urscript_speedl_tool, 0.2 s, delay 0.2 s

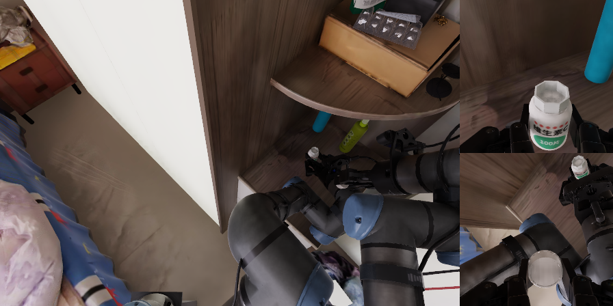R 292 656 258, -36 89 27, 92 38 -2, 34. L 307 910 464, -23 47 85, 96 -2 27, 38. Camera 985, 0 89 46, 100 0 0

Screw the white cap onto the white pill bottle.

speedl(in_tool([-0.015, 0.023, 0.044, -0.12, -0.08, -0.25]), a=5) # right
rq_move(254) # right
speedl(in_tool([-0.090, -0.035, -0.236, -1.02, 0.08, 0.54]), a=5) # left
rq_move(255) # left
